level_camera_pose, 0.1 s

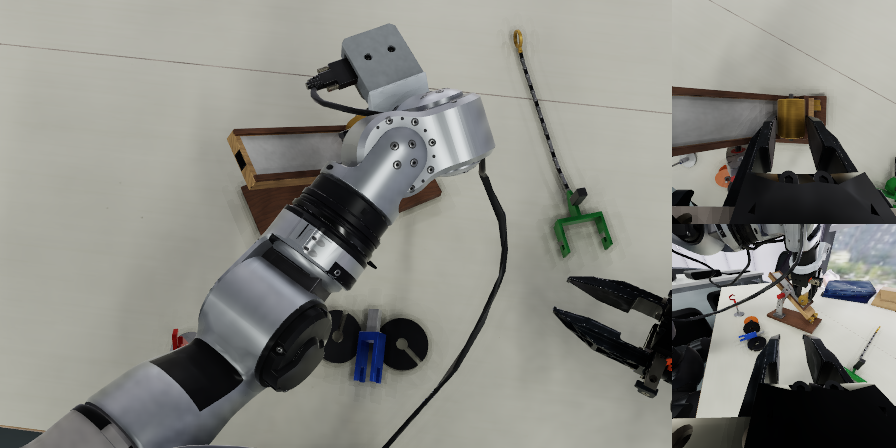R 191 570 149, -85 17 49, 50 0 87, 24. L 33 598 306, -26 88 39, 90 8 42, 30. Camera 681, 0 94 35, 100 0 0
R548642287415517549550500587024 L508650327474588539590508542030

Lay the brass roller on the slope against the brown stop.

R548642287415517549550500587025 L508650327474588539590508542021
